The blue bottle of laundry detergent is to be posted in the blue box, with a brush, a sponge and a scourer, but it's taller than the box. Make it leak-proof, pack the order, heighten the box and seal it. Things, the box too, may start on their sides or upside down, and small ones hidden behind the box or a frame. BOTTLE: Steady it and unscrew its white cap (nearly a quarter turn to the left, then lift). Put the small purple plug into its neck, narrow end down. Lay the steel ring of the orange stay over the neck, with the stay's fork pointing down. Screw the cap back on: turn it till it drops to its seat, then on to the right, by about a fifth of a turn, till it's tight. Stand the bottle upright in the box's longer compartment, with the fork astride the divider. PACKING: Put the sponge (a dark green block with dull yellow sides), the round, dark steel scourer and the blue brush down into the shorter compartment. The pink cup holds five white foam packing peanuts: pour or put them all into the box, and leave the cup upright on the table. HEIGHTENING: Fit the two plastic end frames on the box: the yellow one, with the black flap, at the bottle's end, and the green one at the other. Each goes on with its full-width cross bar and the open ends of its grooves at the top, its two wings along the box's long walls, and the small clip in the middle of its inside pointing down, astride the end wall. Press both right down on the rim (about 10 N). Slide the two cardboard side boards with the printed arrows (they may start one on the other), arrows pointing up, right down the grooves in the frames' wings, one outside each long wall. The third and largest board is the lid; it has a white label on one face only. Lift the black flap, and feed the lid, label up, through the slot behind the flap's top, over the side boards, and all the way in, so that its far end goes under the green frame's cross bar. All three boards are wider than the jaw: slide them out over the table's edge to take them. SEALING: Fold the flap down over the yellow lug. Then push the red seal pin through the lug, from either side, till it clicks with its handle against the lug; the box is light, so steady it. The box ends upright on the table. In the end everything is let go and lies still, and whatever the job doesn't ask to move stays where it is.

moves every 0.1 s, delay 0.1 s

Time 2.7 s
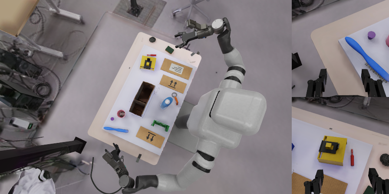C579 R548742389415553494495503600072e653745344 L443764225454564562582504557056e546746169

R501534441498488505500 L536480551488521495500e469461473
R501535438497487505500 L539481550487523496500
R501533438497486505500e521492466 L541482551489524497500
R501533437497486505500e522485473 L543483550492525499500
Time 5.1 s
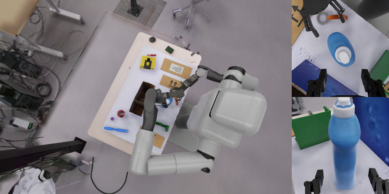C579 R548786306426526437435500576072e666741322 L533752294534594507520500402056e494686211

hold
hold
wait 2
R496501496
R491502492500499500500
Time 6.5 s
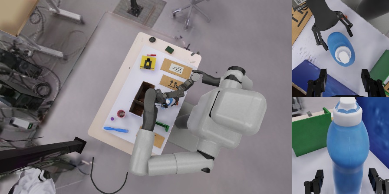C579 R539789298427526437434500575072e661747320 L532752294534594507520500402056e494684211

R495500498
R498500500
R499500500
hold
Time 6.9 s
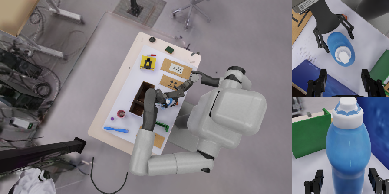C579 R538789297427526437434500576072e660748320 L532752294534594507520500402056e494684211

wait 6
R499499500500499500460
R499499500500499500460
R500500500500500500460
R501501500500500500460
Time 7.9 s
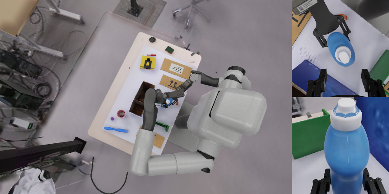C579 R538789297427526436434500575047e659748320 L532752294534594507520500402056e494684211

R501501500500500500460
R501501500500500500460
hold
hold
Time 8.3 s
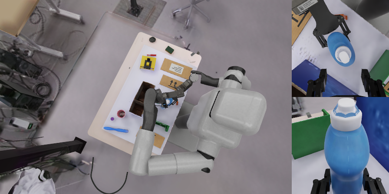C579 R538789297427526437434499575047e659748320 L532752294534594507520500402056e494685212

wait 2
L503507501
L505513501
L508520500499499500500e501495505
L509522500e501492507
L507519498
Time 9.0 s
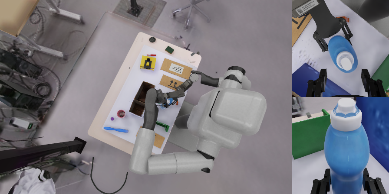C579 R538789297427526437434499575047e659748320 L535759295534594508522500402056e494685213

L506515499
L506514500
L505514500e501493506
L505512499e502489506
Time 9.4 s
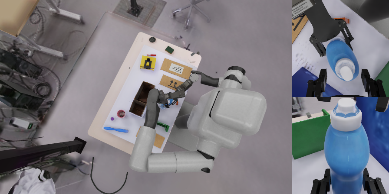C579 R538789297427526437434500575047e659748320 L538765296534594508521500402056e494684215

L501509498
L501505499
L501501499
L501500500
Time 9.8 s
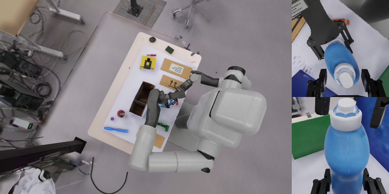C579 R538789297427526437434500575047e659748320 L538767295534594507521500402056e495682216

hold
L500500500500500500460
L500500500500500500460
L500500500500500500460
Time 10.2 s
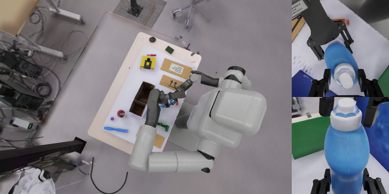C579 R538789297427526437434500575047e659748320 L538767295534594507521500402033e495682216

L500500500500500500468
L500500500500500500468
L500500500500500500468
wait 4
L500500500500497500490
L500500500500494500490
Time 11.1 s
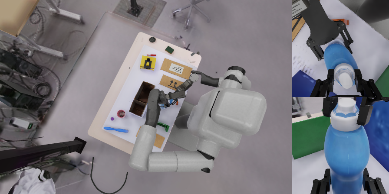C579 R538789297427526437434500575047e659748320 L538767295533594507522500403033e495683216

L500500500500490500490
L500500500500489500490
L500500500500488500490
L500500500500487500490
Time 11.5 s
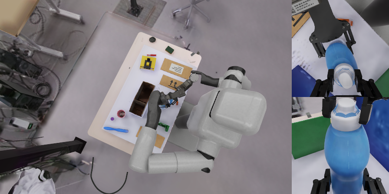C579 R538789297427526437434500575047e659748320 L538767296532594512537499407033e494684213

L500500500501484500490
L500500500501482500490
L500499500500481500490
L500499500500481500490
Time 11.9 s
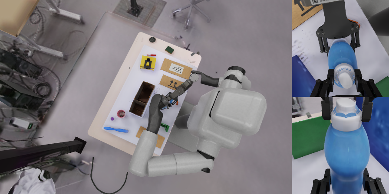C579 R538789297427526437434500575047e659748320 L538767296527594520560500420033e494688209

L500499500501481500490
L500499500501481499490
L500499500500481499490
L500500500500481500490e502524494
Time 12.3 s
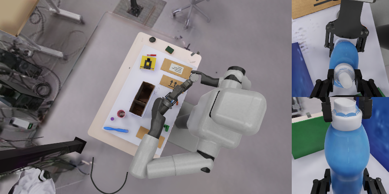C579 R538789297427526437434500575047e659748320 L538767296521594527580500440033e494695205

L500500500500481500490e501505496
L500499500501481500490
L499499500501481501490
L499499500500481500490e499492502
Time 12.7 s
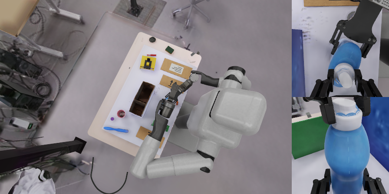C579 R538789297427526437434500575047e659748320 L537767296512594532594500465033e495698204

L500500500500481500490e498475505
L499499500500482501490
L499499500500482501490
L499499500500481501490
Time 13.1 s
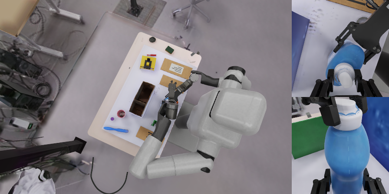C579 R538789297427526437434500575047e659748320 L537767296504594534600499493033e494694205

L499499500500489501490
hold
L500497500
L500495500e500491501
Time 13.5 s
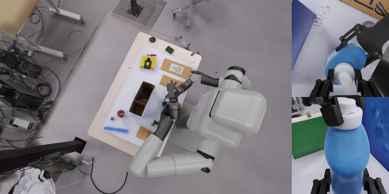C579 R538789297427526437434500575047e659748320 L537766296500594534600499503033e494691207

L499493500
L499491500
L500488500
L500485500
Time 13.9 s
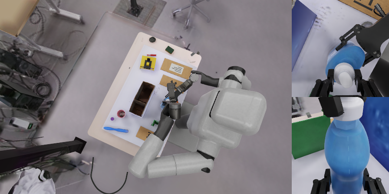C579 R538789297427526437434500575047e659748320 L537763296500594534600499503033e494688207

L499490500
L499496500
hold
hold
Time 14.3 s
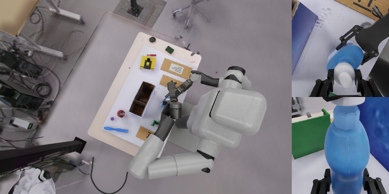C579 R538789297427526437434500575047e659748320 L537760296499594534600500503033e494686207

R500500499500500500524
R500500499500500500524
R500499500500500500520
R498495500499500501505
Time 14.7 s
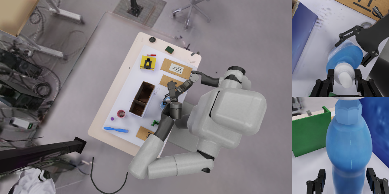C579 R539790297428527436434500575069e660748320 L537760296499594534600500503033e494686207

R497495500
R497495501
R497495501
R497495501
R497495501
R497495501
R497496501
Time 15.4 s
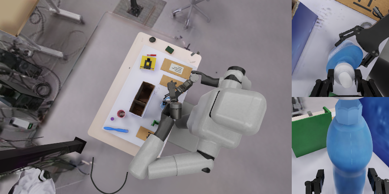C579 R539790297428526436434501575070e660748320 L537760296499594534600500503033e494686207

R498497501
R498497500
R498498500
R499498500
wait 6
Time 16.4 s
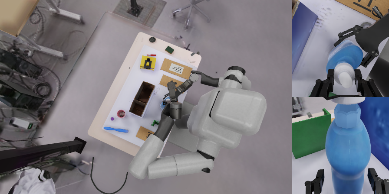C579 R538789297427526436434500575070e660747320 L537760296499594534600500503033e495685207

hold
R505498505 L499493500
R511496510 L499487500
R521494519 L494487500500501501490
R528492524 L489491499
R522495521503497500500 L476498495499502499490e503493482
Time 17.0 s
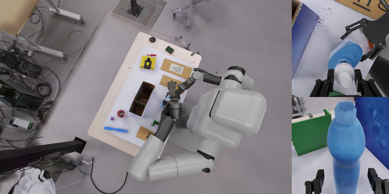C579 R545786304427525436434500575070e663744323 L536756295500594533600500501033e495683204

R514499515504494500500 L466504492498503498490e504498475
R505502512505488502500 L462510482497500497490
R501507513507483504500 L468514476497498496490
R497510516510477505500e469505560 L468521464498495495490
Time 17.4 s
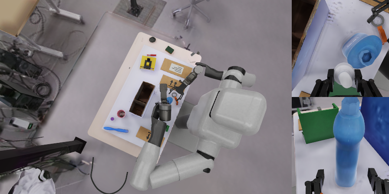C579 R549787308438528427423493563070e660743334 L522759289504595531600496498033e498685192

R497512517513472505500e459501569 L466525456498494494490e519515449
R500513518516471500500 L466529449497493493490e524510449
R501511516518472496500 L464530447497493494490
R503506513520476492500e459488546 L467535447498493496490
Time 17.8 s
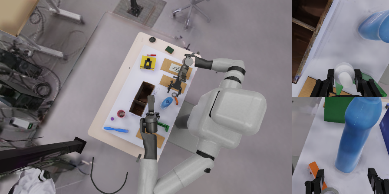C579 R550791314471544415404484524070e645742356 L508769271509595529599489505033e506691174

R504503510522479488500e459471554 L470539447499494499490
R509502508525480489500 L477544449501496502490
R510502507528481491500 L481547451502497505490
R508501505529485496500 L488543457502498505490
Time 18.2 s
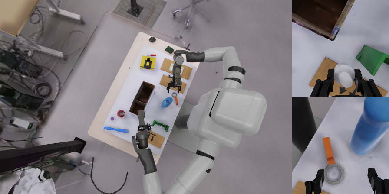C579 R553793318501574432400497494070e631734372 L495785251502595532599495510033e517694160

R507501507529487501500 L492538464502499505490
R507500503523490503500 L496534476501499503490
R506499502519492503500 L499533484
R504499502512494502500e485485510 L500530492
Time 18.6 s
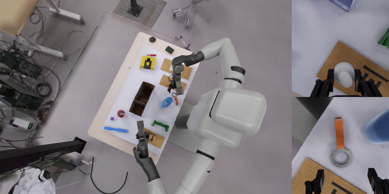C579 R555794320507593463402499480070e622726379 L492798241496594535599500512033e522696155

R502499502507496501500 L502528496
R500500502504499500500 L503520498
L503514499
Re495490505 L502507500
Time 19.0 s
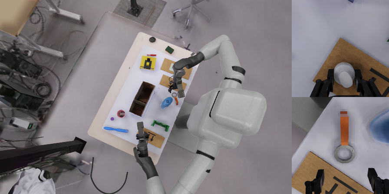C579 R556794321507595469403500477070e619723381 L492806241496594534599500512033e520697157

Re496490505 L502504499
R500500503 L502502499
L502502499
L502502500
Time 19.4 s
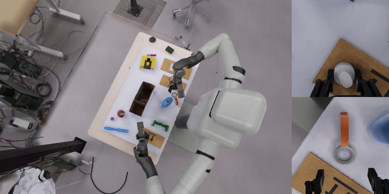C579 R556794321507595470403500477070e618721382 L492807241497594534599499512033e520698157

L502502500
L502502500
L502502499
L502501499
hold
hold
L500501500500500501516
L500501500500500501516
L501501499500500500514
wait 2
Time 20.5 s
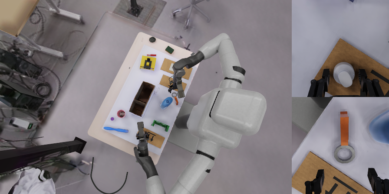C579 R556794321507595470403500477070e618721382 L492807241496594534599500512048e520698157

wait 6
L501493498
L501486495
L498479494
L496475495
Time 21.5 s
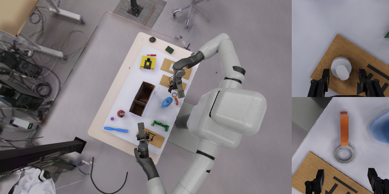C579 R556794321507595470403500477070e618721382 L493803238497594534599499511048e523697155

L490480500503500500500
L484486505504500499500
L467491511507500497500
L455491520510501496500
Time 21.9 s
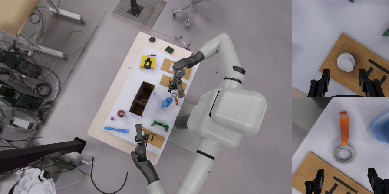C579 R556794321507595470403500477070e618721382 L488797240501592540599494510048e523696155

L441493521510500498500
L436495523510500500500
L433498522509499503500e474516529
L434500521509499504500e476521530
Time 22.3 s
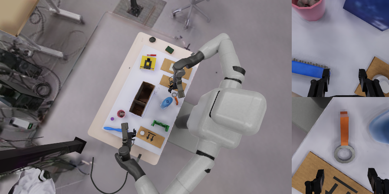C579 R556794321507595470403500477070e618721382 L464795249502585553599493509048e513699165

L440501520511499504500
L444501518512499505500
L455501514510499505500
L464501512509498504500
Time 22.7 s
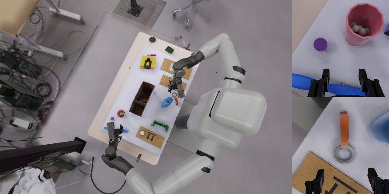C579 R556794321507595470403500477070e618721382 L442795256496575565600498508048e505705176

L476500509506499503500
L484501506504499502500
L493499504
L498500502
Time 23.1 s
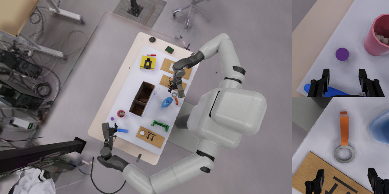C579 R556794321507595470403500477070e618721382 L435795258493571570600500509048e503709181

L500499502
L499498502
L499498503
L499498503
L499498503
L499498503
L499498503
L500498503
L500498503
L500499502
L499499501
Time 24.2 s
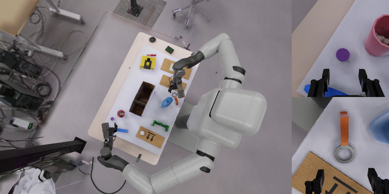C579 R556794321507595470403500477070e618721382 L435795258493571570600500510048e503710182

L499499502
L499499502
L500499502
L500499501
hold
L500499502
L500499502
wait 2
L500503506
L499508510
L499513514
L499516515
L499514514
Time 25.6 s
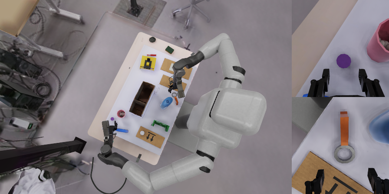C579 R556794321507595470403500477070e618721382 L434799263493571571600500510048e502712186

L499512511
L498510509
L499510509
L499508508
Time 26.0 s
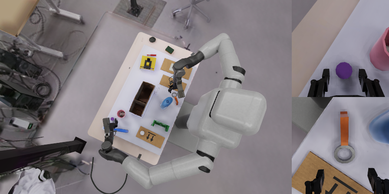C579 R556794321507595470403500477070e618721382 L434804268493571570600500509048e501715191

L499506507
L499503503
hold
hold
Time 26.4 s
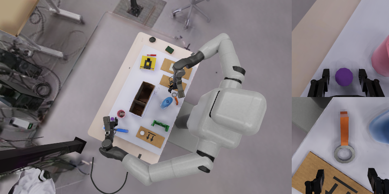C579 R556794321507595470403500477070e618721382 L434805269493571570600500509048e501717194

hold
hold
L500500500500500500460
L500500500500500500460
L500500500500500500465
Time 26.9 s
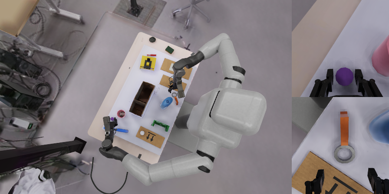C579 R556794321507595470403500477070e618721382 L434805269493571570600500510027e501717194

L500500500500500500474
L500500500500500500474
L500500500500500500474
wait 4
L500493500
L500485500
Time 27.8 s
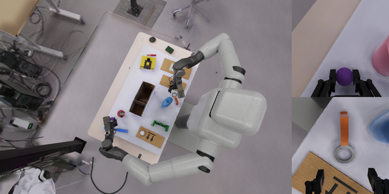C579 R556794321507595470403500477070e618721382 L434805269493571570600500509027e501715192

L501468500500502501490
L503457501500503502490
L511453505500510505490
L519455507499516507490
